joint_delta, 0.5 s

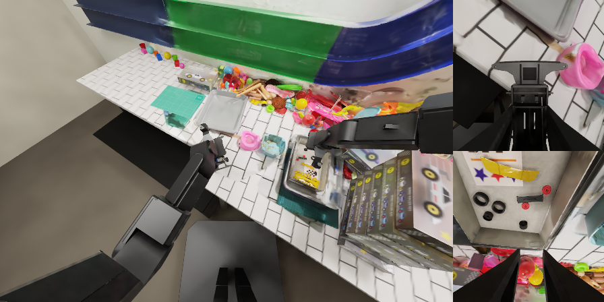R joints -73 45 125 -82 45 35 1, 574 -348 95, 40 -9 -91, 27 96 3, 26. L joints 10 -4 -28 91 29 38 -54, 546 72 98, 52 -23 -82, 16 -92 36, 35. Torso joints 20. Base. Camera 222 28 645, 50 1 -87, 1 -100 0

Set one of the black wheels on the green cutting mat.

R563490451570553470473501 L506497503500501499500465 B500500500
